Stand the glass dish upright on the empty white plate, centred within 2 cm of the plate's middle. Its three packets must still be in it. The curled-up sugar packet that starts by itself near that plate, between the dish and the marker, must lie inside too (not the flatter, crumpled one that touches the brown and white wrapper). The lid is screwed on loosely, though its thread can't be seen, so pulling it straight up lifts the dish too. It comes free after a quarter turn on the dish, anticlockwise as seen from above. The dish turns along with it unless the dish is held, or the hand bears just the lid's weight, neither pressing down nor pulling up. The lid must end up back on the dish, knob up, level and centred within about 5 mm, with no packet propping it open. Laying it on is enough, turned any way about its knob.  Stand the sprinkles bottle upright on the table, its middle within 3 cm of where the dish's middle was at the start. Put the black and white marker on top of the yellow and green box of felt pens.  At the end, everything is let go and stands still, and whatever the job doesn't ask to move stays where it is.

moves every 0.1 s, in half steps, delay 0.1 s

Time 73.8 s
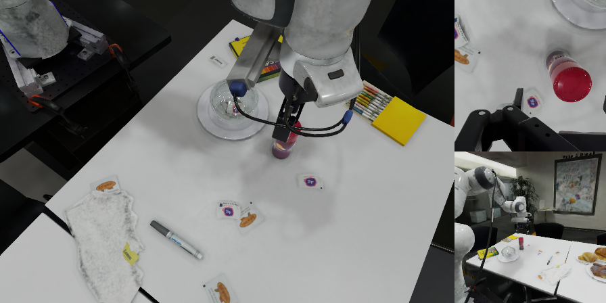C563 R528624328501600502544498590085e437512390

R353526379498510502491
R360538381496510499482
R368546384496510497489
R373548387497508495481
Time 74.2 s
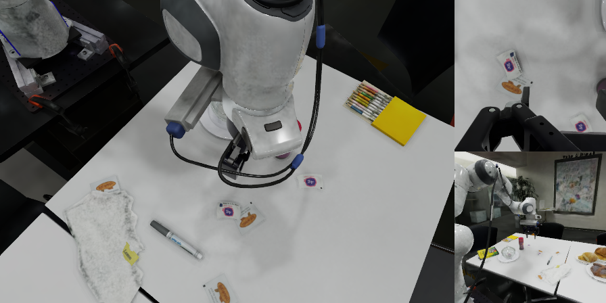C563 R505627310498600503549499587068e431508384

R378550386497508495489
R378550384497510495480
R381550381497510495489
R399562390497510495483
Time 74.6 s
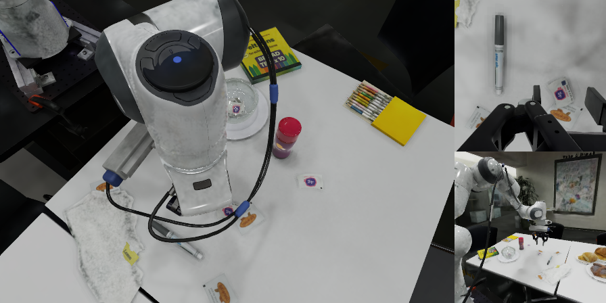C563 R484634295497600503552499585048e427508377

R417574402495508495493
R457578430495504495494
R488578457495502497500
R511558474
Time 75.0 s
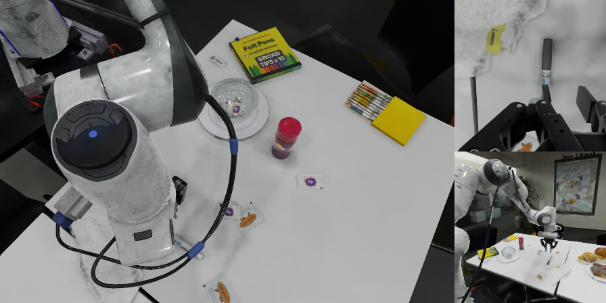C563 R470642284498600504555498583035e425511370

R523536478495500497500
R523518476495500495500
R520508471495502495500
R516508471495502495500
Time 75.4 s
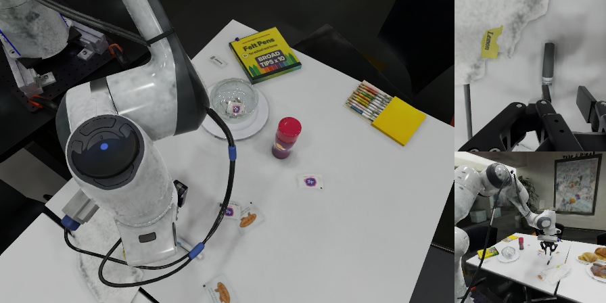C563 R470647284498600504555498584035e426514369

R514508470495502495500
R511510474
R506510481
R504510489
